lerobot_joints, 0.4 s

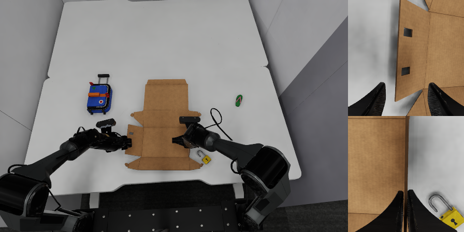R joints 41 103 -56 -15 40 55, 279 -111 69, 21 0 -98, -6 -100 -1, 2. L joints -17 91 -42 -28 30 4, 278 162 78, 20 -34 -92, -2 -94 34, 46. Camera -21 -36 939, 44 -2 -90, -5 -100 -1
{"right_j1.pos": 41.2, "right_j2.pos": 102.6, "right_j3.pos": -56.1, "right_j4.pos": -15.4, "right_j5.pos": 39.8, "right_j6.pos": 55.2, "right_grip.pos": 2, "left_j1.pos": -17.3, "left_j2.pos": 91.1, "left_j3.pos": -42.4, "left_j4.pos": -28.3, "left_j5.pos": 29.8, "left_j6.pos": 4.4, "left_grip.pos": 47}

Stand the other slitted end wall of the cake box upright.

{"right_j1.pos": 41.3, "right_j2.pos": 103.7, "right_j3.pos": -55.3, "right_j4.pos": -15.6, "right_j5.pos": 39.1, "right_j6.pos": 54.3, "right_grip.pos": 0, "left_j1.pos": -17.3, "left_j2.pos": 91.1, "left_j3.pos": -42.4, "left_j4.pos": -28.3, "left_j5.pos": 29.8, "left_j6.pos": 4.5, "left_grip.pos": 46}
